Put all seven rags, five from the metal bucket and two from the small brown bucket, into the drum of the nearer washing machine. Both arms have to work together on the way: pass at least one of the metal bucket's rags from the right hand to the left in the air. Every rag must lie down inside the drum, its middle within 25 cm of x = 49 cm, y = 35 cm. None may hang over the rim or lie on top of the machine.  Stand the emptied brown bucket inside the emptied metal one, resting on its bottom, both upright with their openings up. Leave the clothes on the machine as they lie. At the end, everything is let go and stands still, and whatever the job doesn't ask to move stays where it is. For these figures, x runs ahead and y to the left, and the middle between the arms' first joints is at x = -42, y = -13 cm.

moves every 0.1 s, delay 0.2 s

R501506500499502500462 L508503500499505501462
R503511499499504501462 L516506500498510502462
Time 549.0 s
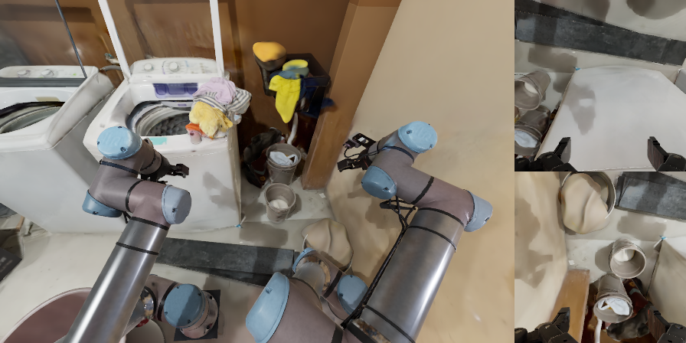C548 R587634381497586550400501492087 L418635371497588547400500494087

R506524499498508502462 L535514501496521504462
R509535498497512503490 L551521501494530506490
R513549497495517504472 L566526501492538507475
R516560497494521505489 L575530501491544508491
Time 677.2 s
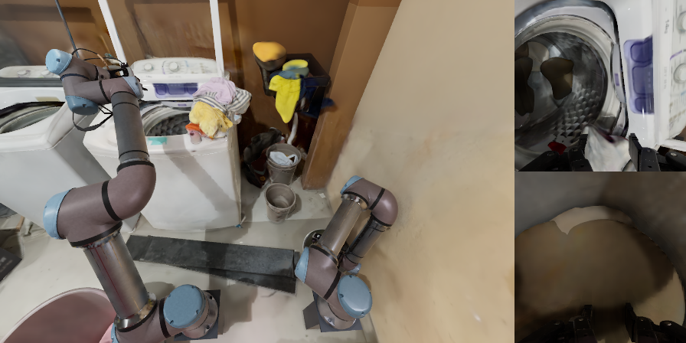C548 R610837375500600500405500468023 L366605468534567566514427567050

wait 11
R500501500
hold
hold
hold
R500501500500500500482
R500501500500500500482
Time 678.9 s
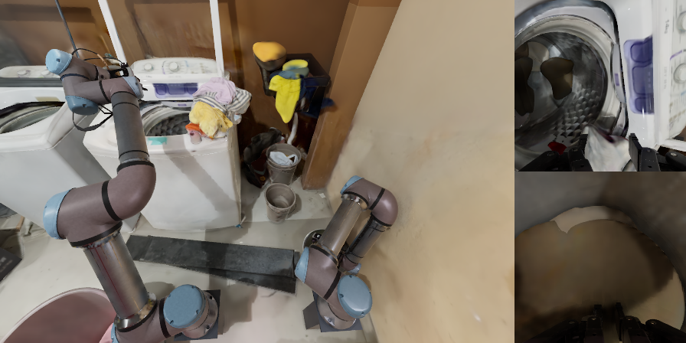C548 R610837375500600500405500468017 L366605468534567566514427567050

R499501499500500500482
hold
R500500500500500500490
R499500500500500500490
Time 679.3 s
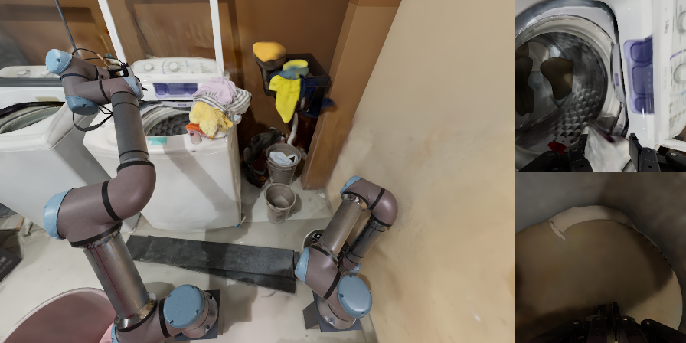C548 R610837375500600500405500468009 L366605468534567566514427567050

R500500500500500500490
R500500500
hold
R499500499
R499500499
R499500499
R499500499
R499490499 L507498493499500499537
R499480499 L513497486498499498537
R499457500 L528493470495499495537
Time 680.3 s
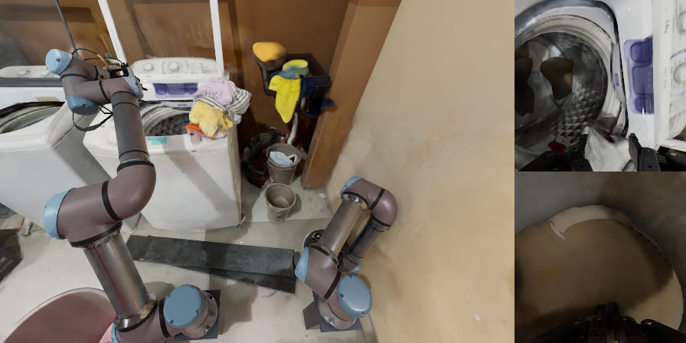C548 R610837375500600500405500468009 L366605468534567566514427567050

R500437501 L540490456493498493537
R500415501 L552487442491497490525
R500399500 L561485432489497489509
R500388499 L567484426488497487500
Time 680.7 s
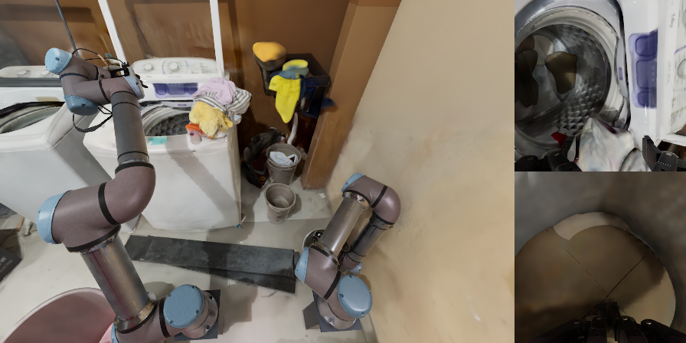C548 R610826375500600500405500468009 L373604461536568564510429570087

R499382499 L570484422488496487500
R497379498 L572484421487496487500
R496378498 L573484420487496487500
R488378500503498501490 L574484420487496487500
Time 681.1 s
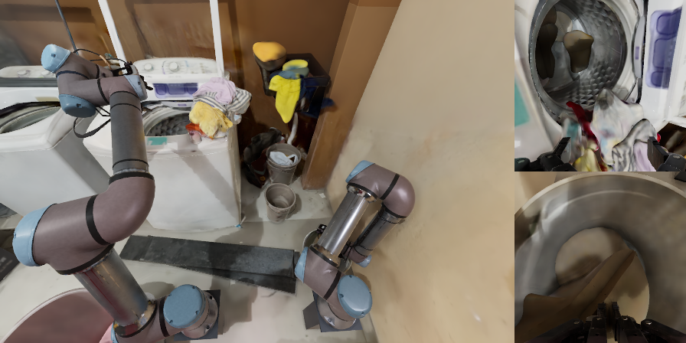C548 R610800375500600500405500468009 L389600443541570558501436577087

R481379502504496502490 L574485421486496486500
R469382505508492504490 L578488424485495486500
R459385507510490506490 L580492427484495486500
R450388510513487507490 L585497433482493487500
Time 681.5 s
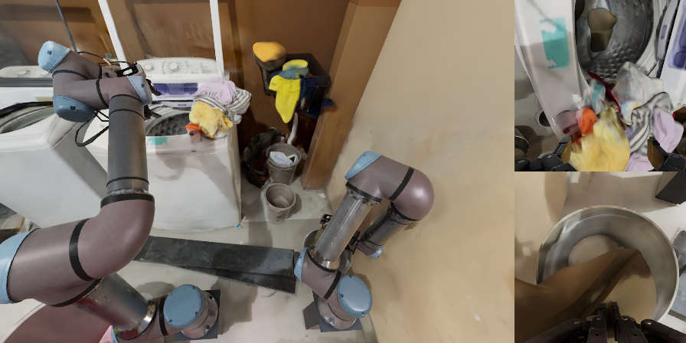C548 R608774376500600502406500467009 L404596426546571552493444583087

R445391511514486508490 L589502438481492487500
R441392512515485509490 L592509446479491488500
R439393512516485509490 L595515453477490489500
R438392513517486510490 L597522462475489490500
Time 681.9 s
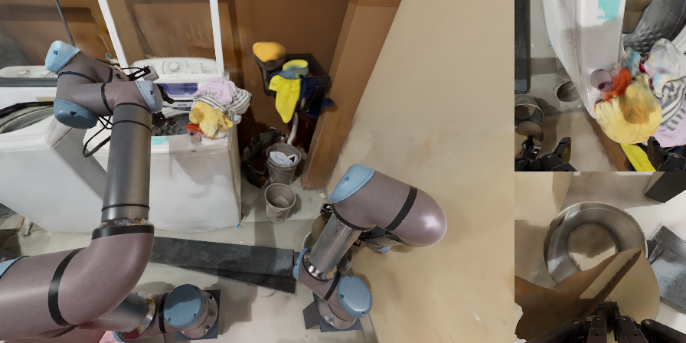C548 R596744379493599512410499456009 L427595408553573543481460590087

R438392513518486511490 L598527469474489491500
R439394512520488512490 L599532478473488492500
R440396511521490513490 L599535484473488493500
R442400510522492514490 L599538489473487493500
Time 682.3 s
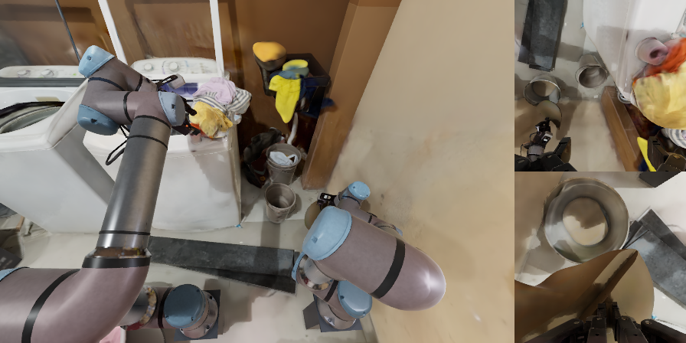C548 R582718383482595525416498446009 L450600399555577532471482594087

R444403509523493515490 L599539492472487494500
R446405508524495517491 L599540494472487494500
R448406507525497518491 L600542495471487494500
R448407507526498520490 L600543496471487494500
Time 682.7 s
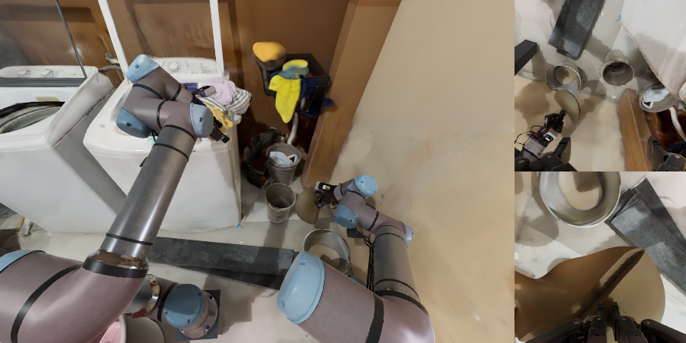C548 R570697386471588538420499441009 L471608396557579522462502592087

R449407506527499521490 L600543496471487494500
R450409506527499521491 L597541496472487494500
R451411506527500521491 L594540496473488494500
R459425505523500518491 L579533497478490495500
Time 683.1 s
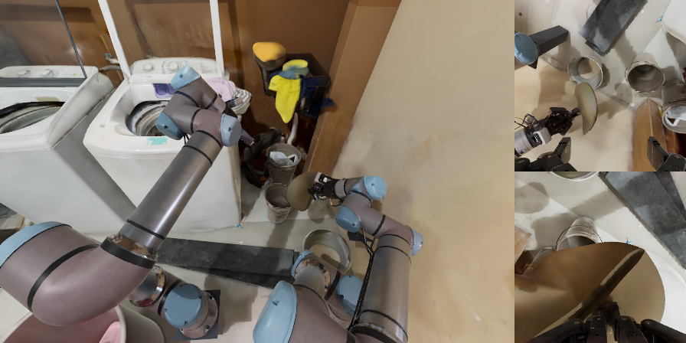C548 R556672388456569557421500439009 L498619395559580507452528583087

R465437503519500515490 L565528497482492496500
R476458501513500510491 L544519498488495497500
R485474500508500506491 L527512498492497498500
R492486500504500503490 L515507499496498499500
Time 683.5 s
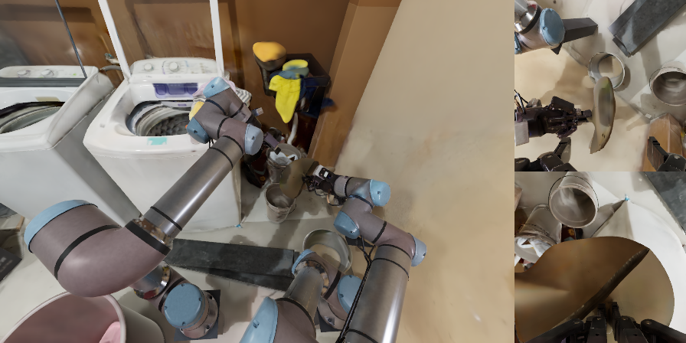C548 R546655390447551568421500439009 L516626394562578498447544572087

R496494500 L508504500
R498497499 L504503500
R498499499 L502502500
hold
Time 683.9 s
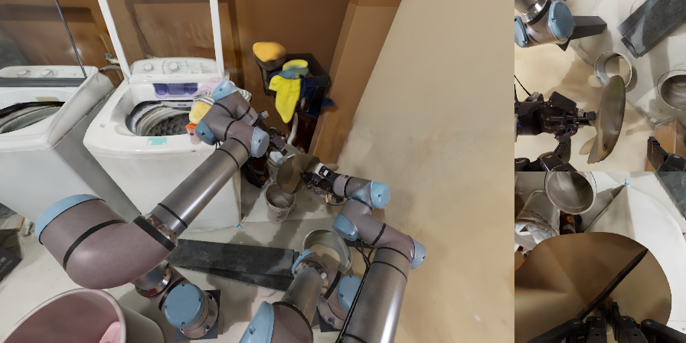C548 R545652390446547570421500439009 L519628394563578497446547570087

hold
hold
hold
hold
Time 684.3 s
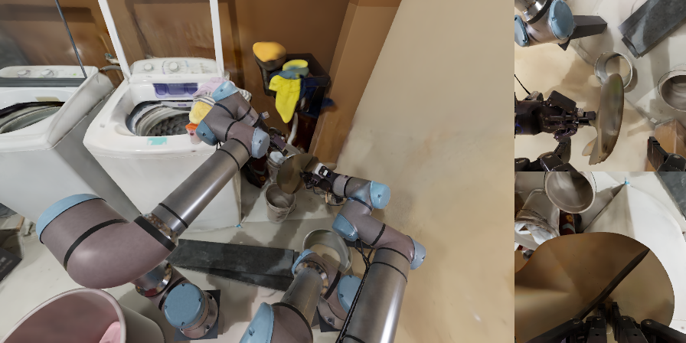C548 R544651389446547570421500439009 L519628394563578496446547570087

hold
hold
hold
hold
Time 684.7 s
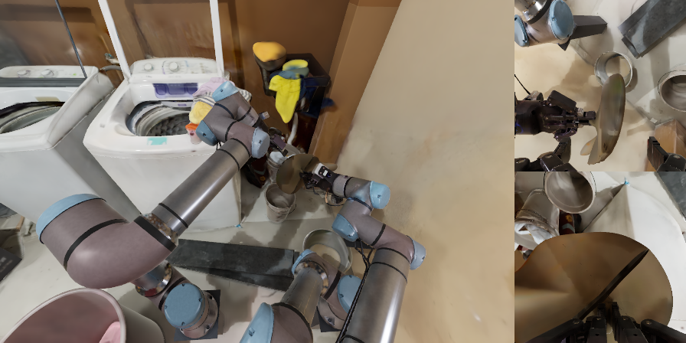C548 R544651389446547570421500439009 L519628394563578496446547570087

hold
hold
hold
hold
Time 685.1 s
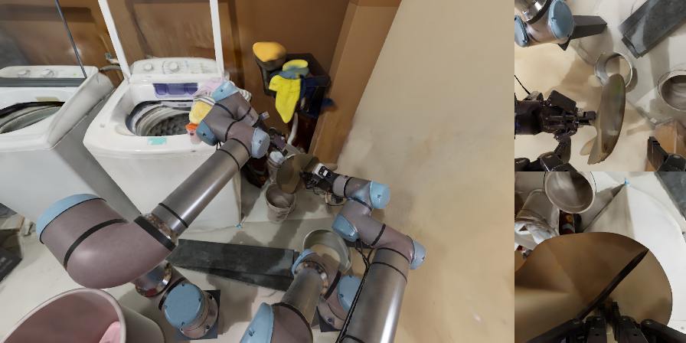C548 R544651389446547570421500439009 L519628394563578496446547570087

hold
hold
hold
hold
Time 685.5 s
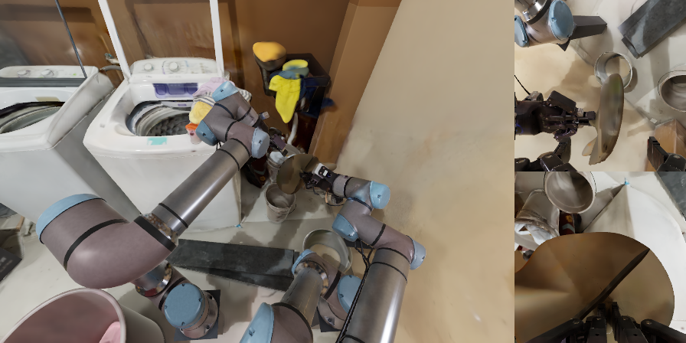C548 R544651389446547570421500439009 L519628394563578496446547570087

hold
hold
hold
hold
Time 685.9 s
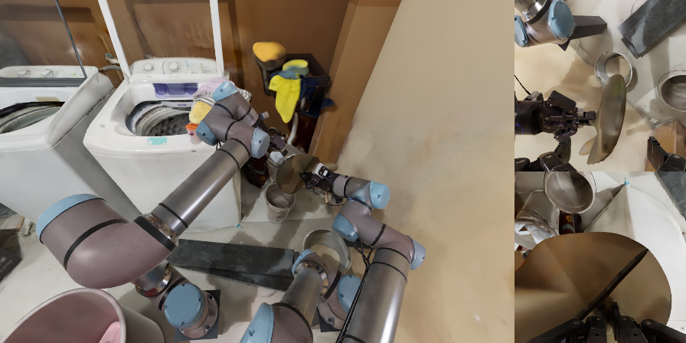C548 R544651389446547570421500439009 L519628394563578496446547570087

hold
hold
hold
hold
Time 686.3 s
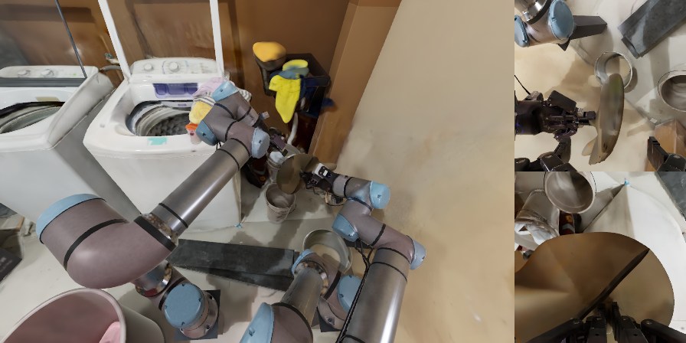C548 R544651389446547570421500439009 L519628394563578496446547570087

hold
hold
hold
hold
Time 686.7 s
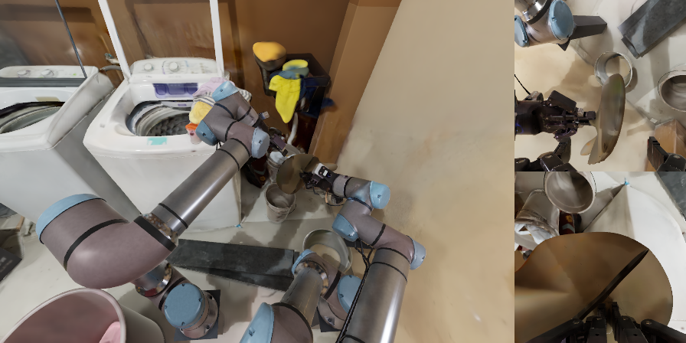C548 R544651389446547570421500439009 L519628394563578496446547570087

hold
hold
hold
hold
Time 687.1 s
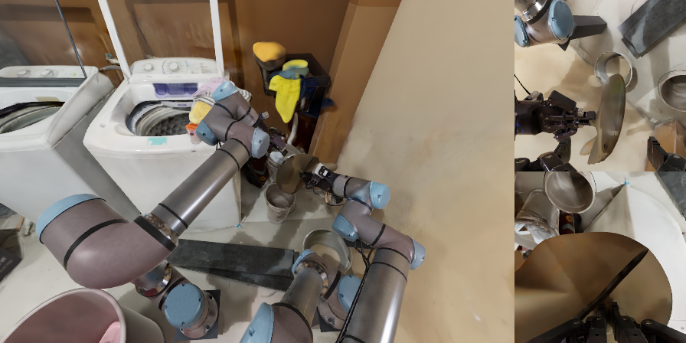C548 R544651389446547570421500439009 L519628394563578496446547570087

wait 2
L506507500
L512514500
L523529499
L533542498
L534545498
L533543498
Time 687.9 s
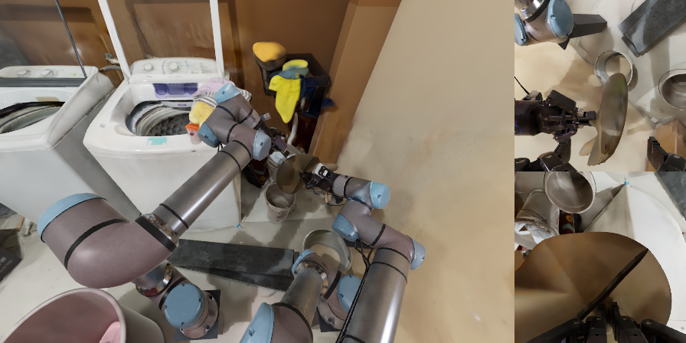C548 R544651389446547570421500439009 L523632393563578497446547570087

L528537499
L524532499
L521528499
L519526499
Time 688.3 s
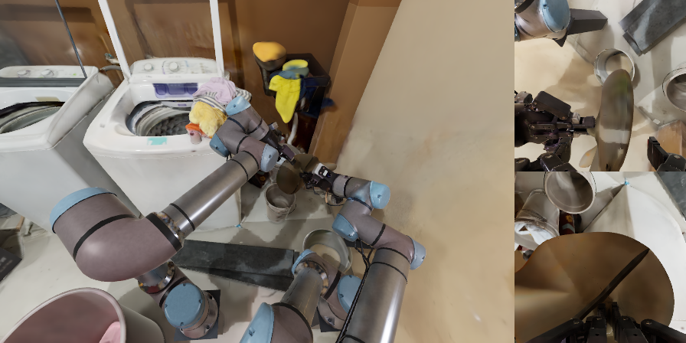C548 R544651389446547570421500439009 L530641393563578497446547570087

L514519499
L509514500
L505509500499500500460
L503506500499500500460
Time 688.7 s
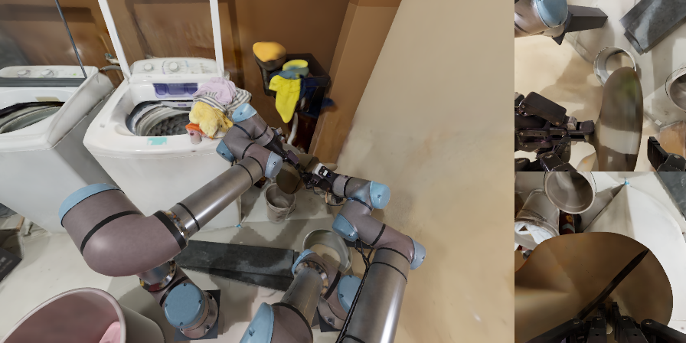C548 R544651389446547570421500439009 L534646393563578497446547570087

L502504500499500501460
L501503500
L501503499499500500460
L500502500500500500460
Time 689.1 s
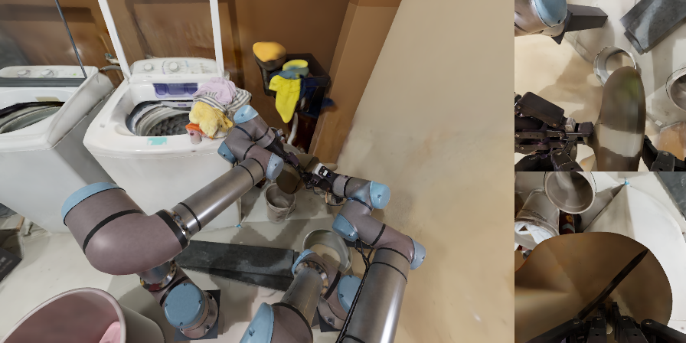C548 R544651389446547570421500439009 L535647393563578497446547570059

L500500500500500500460
L500500500500500500460
L500500500500500500463
L500500500500500500472
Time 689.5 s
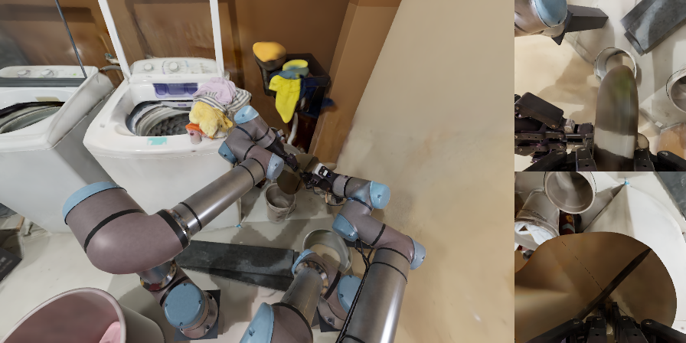C548 R544651389446547570421500439009 L535648393563578496446547569032

L500500500500500500472
L500500500500500500472
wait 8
R500500500500500500520
R500500500500500500520
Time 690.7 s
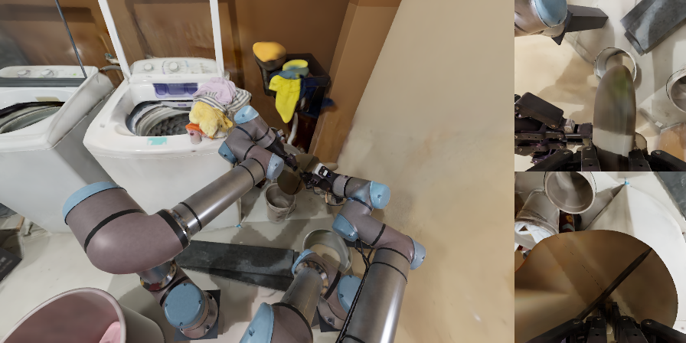C548 R544651389446547570421500439009 L535648393563578496446547569027

R500500500500500500520
R500500500500500500520
R500500500500500500517
hold
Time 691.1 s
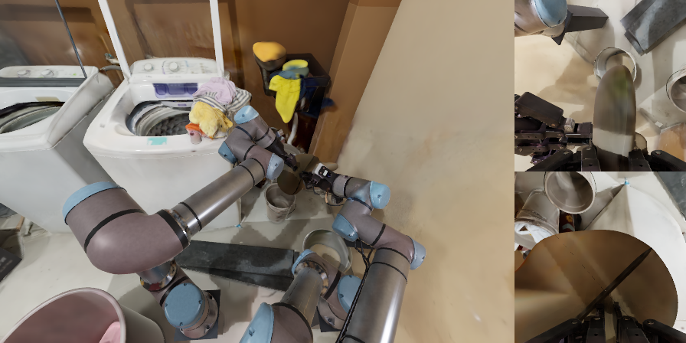C548 R544651389446547570421500439029 L535648393563578496446547569027

hold
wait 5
R503498496
R506495493
R517495487498500498500
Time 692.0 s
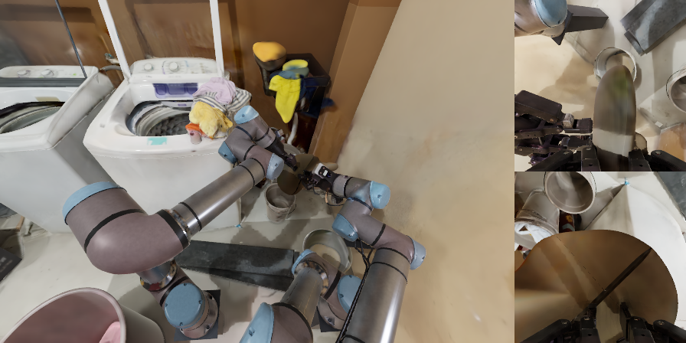C548 R544651389446547570421500439029 L535648393563578496446547569027

R526496482496501497500
R535511486490503493500 L491493497502501500490
R542526492485504490500 L483485495505501500490
R546540499481506487500 L464469489510502500490
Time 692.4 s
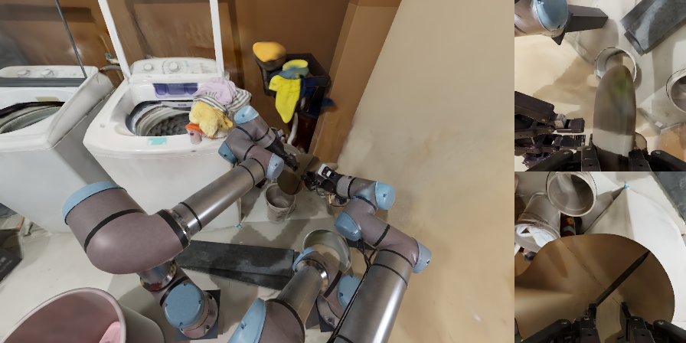C548 R549651386447549569421500439029 L535648393563578496446547569027

R549550504478506485500 L447454485514503499490
R551556508476507484500 L432442480518504499490
R551559510476507484500 L422433477520504499490
R550561510476507484500 L416429475522504499490
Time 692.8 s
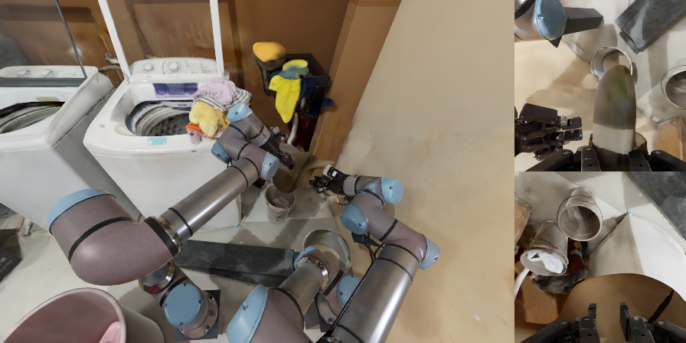C548 R560660386456565562418499443029 L526640390563578501447542574027

R549562509477507484500 L413426473523504499490
R546564507478507485500 L412425473523504500490
R544566506479507486500 L411425473524504500490
R541568503480506487520 L409425476524504500490
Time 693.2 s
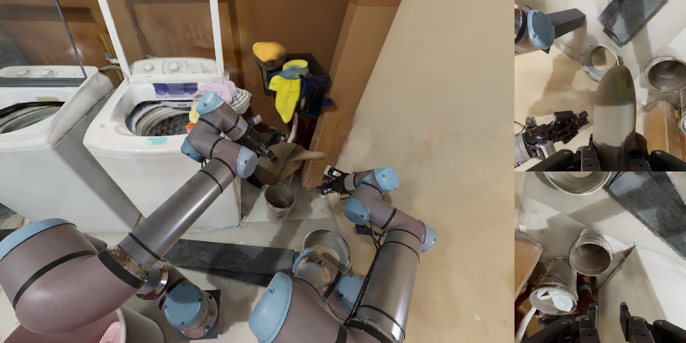C548 R571675388469581549415499448029 L506623385564575513451528582027

R538570501482506489520 L407426478524503500490
R534572498483505490520 L404429482523502501490
R531573496485505491520 L402431486523501501490
R527574493487505493511 L399435492523499502490
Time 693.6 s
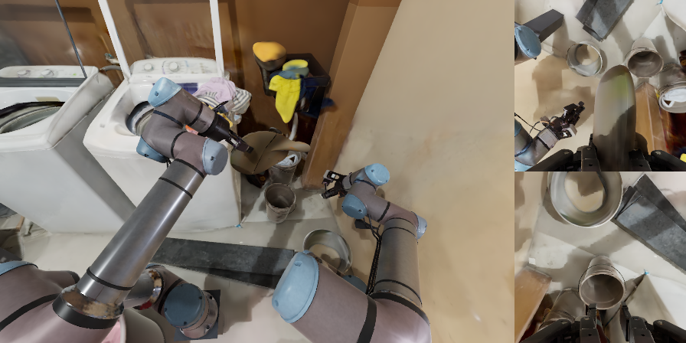C548 R580689389479590538412499452034 L487607380565572524453514587027

R523575491488505494500 L397438496523498503490
R521576489490504495500 L394442502522496504490
R519576488491504496500 L392445506522495504490
R518576488491504496500 L391451513521493505490
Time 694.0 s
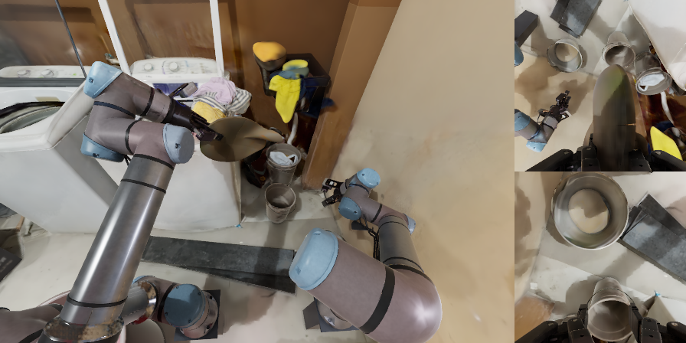C548 R587706388486595528410500456049 L463592379564567537453497588027

R518576487491504496500 L389455517520492505490
R518576487491504496500 L388460523519490506490
R517576487492504496500 L388463526518489506490
R517576486492504497500 L387467531518489506490
